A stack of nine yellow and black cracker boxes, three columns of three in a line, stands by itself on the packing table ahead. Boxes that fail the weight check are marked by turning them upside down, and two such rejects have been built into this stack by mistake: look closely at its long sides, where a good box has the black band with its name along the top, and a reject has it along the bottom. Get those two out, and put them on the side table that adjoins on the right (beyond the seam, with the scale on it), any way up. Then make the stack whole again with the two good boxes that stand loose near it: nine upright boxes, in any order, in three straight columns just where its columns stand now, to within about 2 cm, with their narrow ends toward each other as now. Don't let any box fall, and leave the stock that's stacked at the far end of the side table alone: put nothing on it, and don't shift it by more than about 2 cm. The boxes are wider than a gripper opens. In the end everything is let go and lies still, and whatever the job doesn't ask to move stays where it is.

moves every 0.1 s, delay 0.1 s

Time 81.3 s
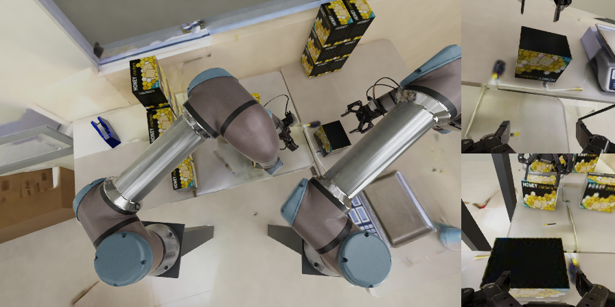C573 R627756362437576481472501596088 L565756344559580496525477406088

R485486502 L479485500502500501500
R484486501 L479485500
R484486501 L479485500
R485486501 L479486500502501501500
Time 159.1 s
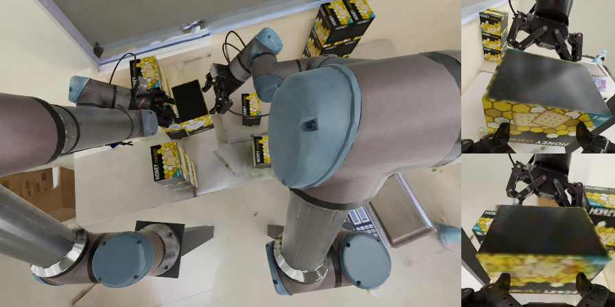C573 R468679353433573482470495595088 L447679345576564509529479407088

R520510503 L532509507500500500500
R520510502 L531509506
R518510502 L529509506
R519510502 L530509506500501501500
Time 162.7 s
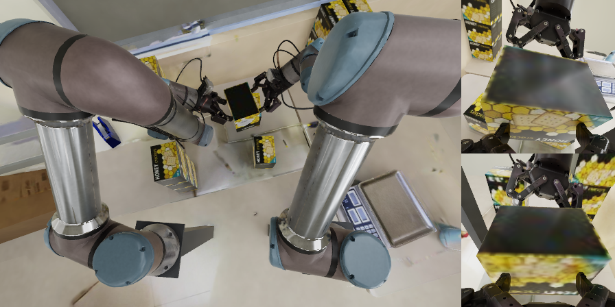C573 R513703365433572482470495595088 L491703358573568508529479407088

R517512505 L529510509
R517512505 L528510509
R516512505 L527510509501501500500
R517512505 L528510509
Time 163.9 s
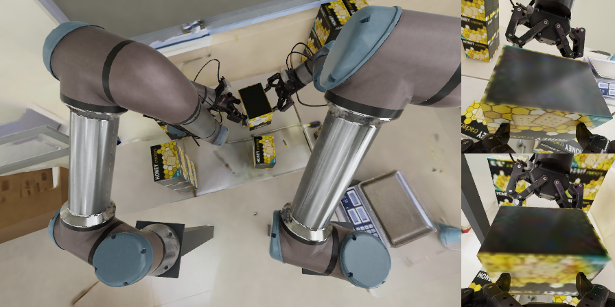C573 R527712370433572482470495595088 L505712363573568507529479407088

R518513506 L529510509501501501500
R518512505 L528510509
R516512505 L526510508
R516512504 L527510508
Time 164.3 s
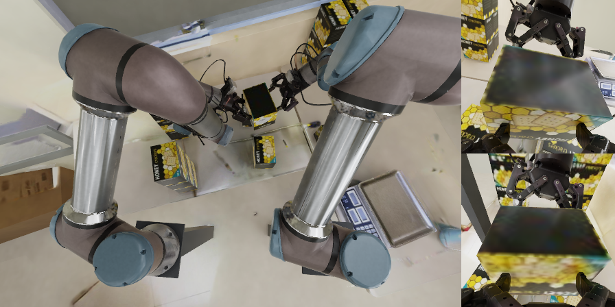C573 R532715372433572482470495595088 L510715365572569507529479407088

R517512505 L528510508
R517512505 L528510508
R516512505 L527510508
R517513505 L527510508
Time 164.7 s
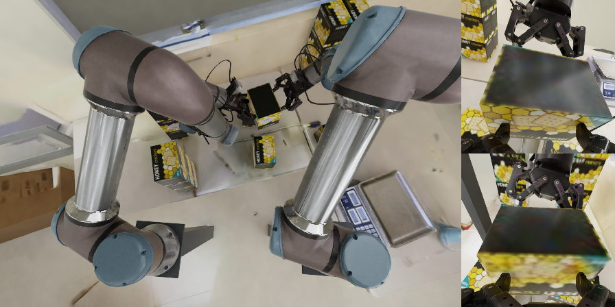C573 R536718374433573482470495595088 L515718366572569507529479407088

R518513505 L529510509
R518513505 L528510509500501500500
R516512504 L526509508
R516512504 L526509508
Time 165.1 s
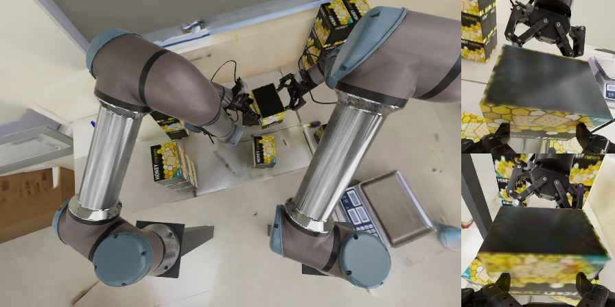C573 R541721376433573483470495595088 L520721368572569507529479406088

R516512504 L527510508
R516512505 L527510508
R516512504 L527510508
R516513504 L527510508
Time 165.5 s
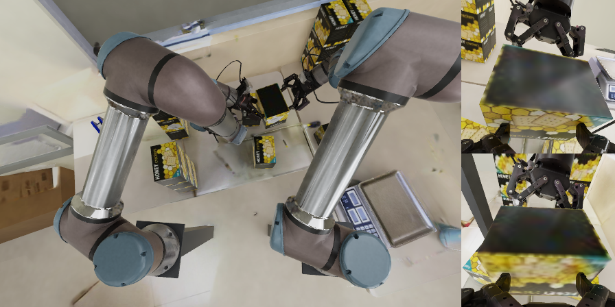C573 R546724377433573483470495595088 L525724370572569506528479406088

R518513505 L528511508500501501500
R517513505 L528511508
R516512504 L526510507
R516512504 L526510507
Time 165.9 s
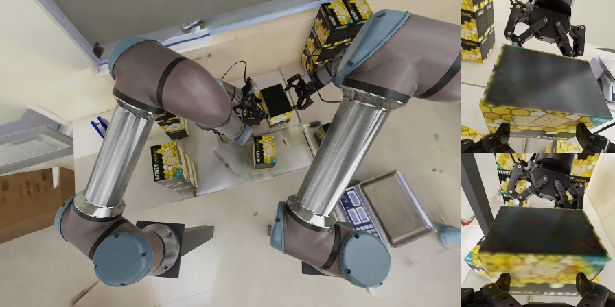C573 R551727379433573483470495595088 L529727372571570506528479406088

R516512504 L527510507
R516513504 L527510507
R516513504 L527510507
R516513504 L527510507
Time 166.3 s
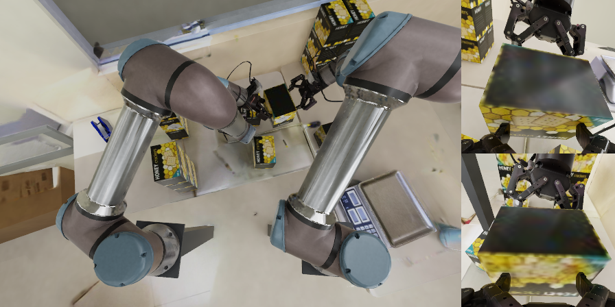C573 R556730381434573483470495595088 L534730373571570506528479406088

R517513504 L528510507
R517513504 L528510507
R516512504 L526509507
R516512503 L526509507500501500500
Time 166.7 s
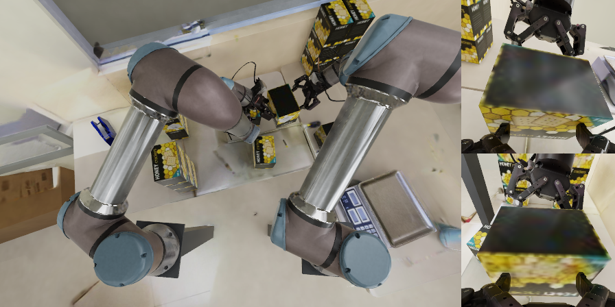C573 R560733382434573483470495595088 L539733375571570506528479406088

R516512504 L526509507
R516513503 L527510507
R516513503 L527510506
R516513503 L527510506500501501500
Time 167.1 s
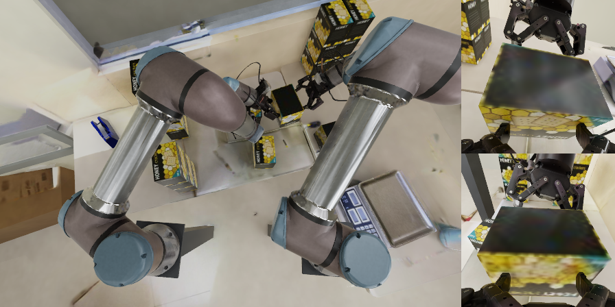C573 R565736384434573483470495595088 L544736376571571505528479406088

R517513503 L527510506
R517513503499501501500 L527510507
R516513503 L526509506
R516513503 L526509506
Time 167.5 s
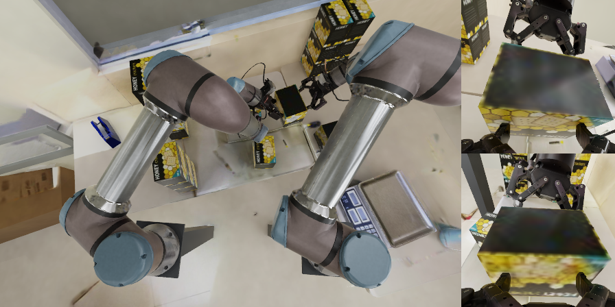C573 R570739385434573483470495595088 L549739378570571505528479406088

R516513503 L526509506
R516513503 L527509506
R517513503 L527509506
R517513503 L527510506
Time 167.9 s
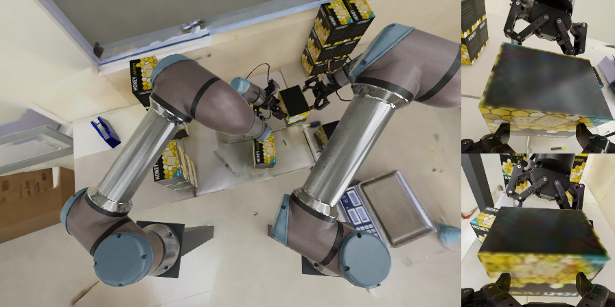C573 R575742387433573483471495595088 L553742379570571505528479406088

R517513503 L527510506500501500500
R516513503 L527510506
R516513503 L527510506
R516513502 L527509505
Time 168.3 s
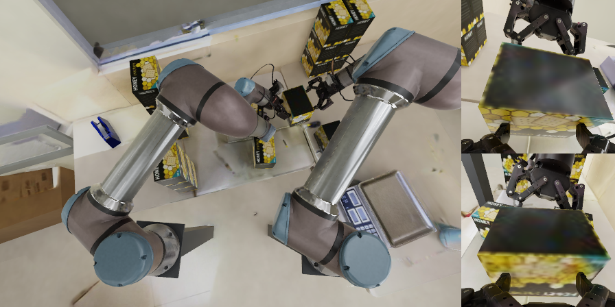C573 R580745388433573483471495595088 L558746381570572504528479406088

R516513502 L527509505500501501500
R516513502 L527509505
R517513502 L527509505
R517513502 L527510505
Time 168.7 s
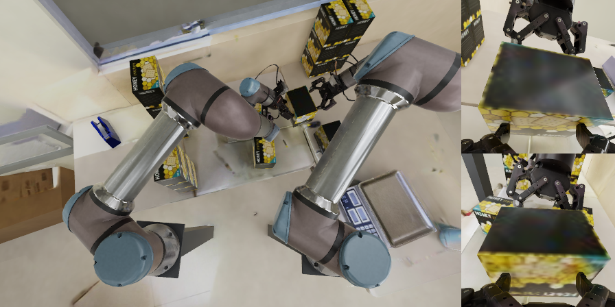C573 R585748389433573483471495595088 L563749382569572504528479406088

R517513502 L527510505
R517514502 L527510505
R517514502 L527510505
R512511501 L522506503
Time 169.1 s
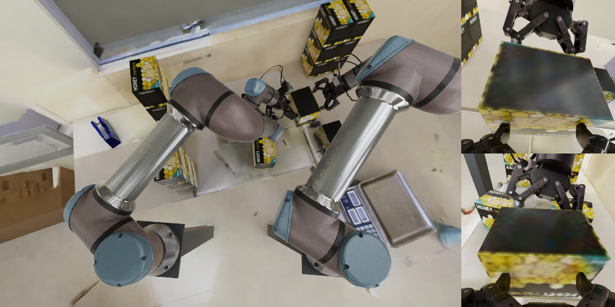C573 R590751391433573483471495595088 L568752383569572504527479406088

R512511501 L522506503
R512511500 L522506503
R513512501 L524507503501501501500
R515513501 L525508504
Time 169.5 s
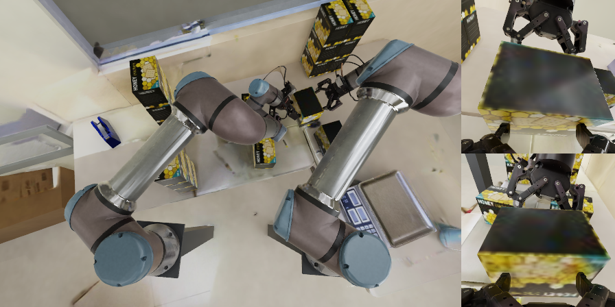C573 R594753391433573483471495595088 L572754384569573504528479406088

R515513501 L526509504
R516513501 L526509504
R516513501 L526510504
R514512501 L525508503
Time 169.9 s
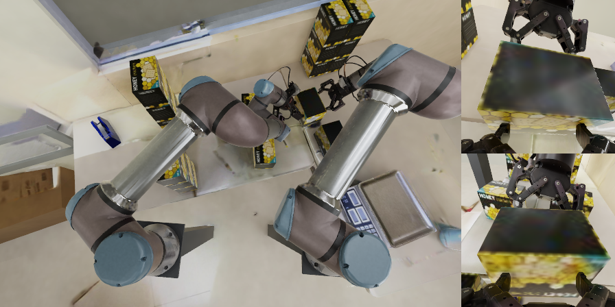C573 R599756392433573483471495595088 L577757385568573504527479406088

R514513501 L525509503
R514514501 L525509503
R515514501 L525509503500501500500
R515515501 L525510503
